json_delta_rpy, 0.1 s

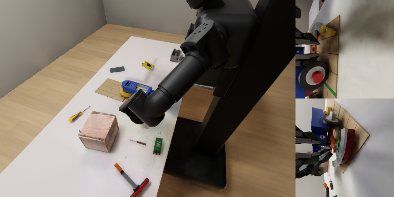R 203 -10 106, 64 56 -53, -64 77 3, 23. L 258 60 54, -9 -70 -71, 99 -10 -3, 22. Camera 57 743 851, 21 -65 -73, -95 -31 0

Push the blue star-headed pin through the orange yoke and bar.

{"right": {"position": {"x": 2.6, "y": 2.1, "z": -1.5}, "grip": 0.00}, "left": {"grip": 0.00}}
